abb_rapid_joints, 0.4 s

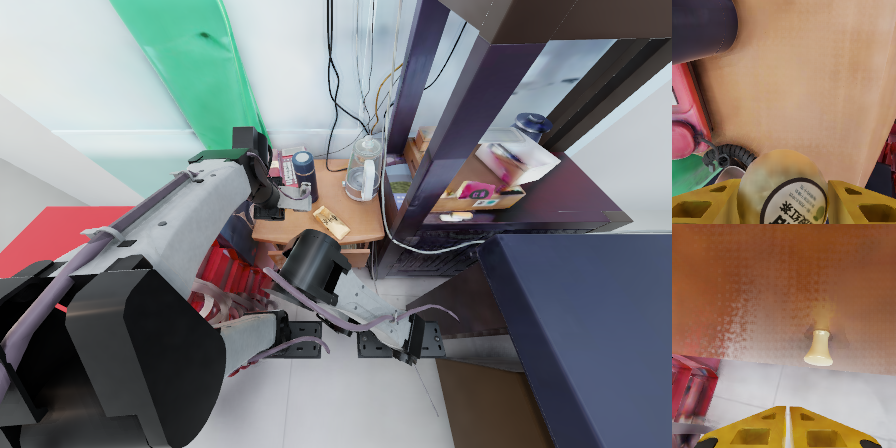R joints 67 137 14 74 33 49, 190 70 264, 72 31 -62, 18 -95 -25, 0. L joints 4 79 60 -47 2 92, 316 165 493, 39 -1 -92, -92 -2 -39, 34. Camera 0 5 914, 52 0 -85, 0 -100 -1
T_ROB_R: MoveAbsJ [67.1,136.7,14.4,74.5,33.1,49.4], vmax, fine, tool0;
T_ROB_R: g_MoveTo 0.0;
T_ROB_L: MoveAbsJ [3.9,79.1,59.5,-47.3,2.3,92.2], vmax, fine, tool0;
T_ROB_L: g_MoveTo 34.2;

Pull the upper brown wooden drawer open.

T_ROB_R: MoveAbsJ [67.0,136.8,14.8,73.7,33.8,49.1], vmax, fine, tool0;
T_ROB_R: g_MoveTo 32.0;
T_ROB_L: g_MoveTo 31.6;
